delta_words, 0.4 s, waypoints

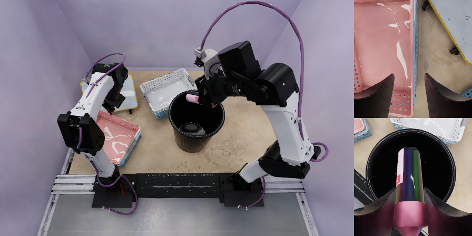R 97 463 342, -50 70 52, 73 0 69, 41. L -308 683 424, -50 86 3, 41 21 89, 48. Camera 857, 0 87 48, 100 0 0

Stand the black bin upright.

R left 2 down 25 away 1 tipnear 1 ccw 2 tipright 1 close 41 L right 0 close 1
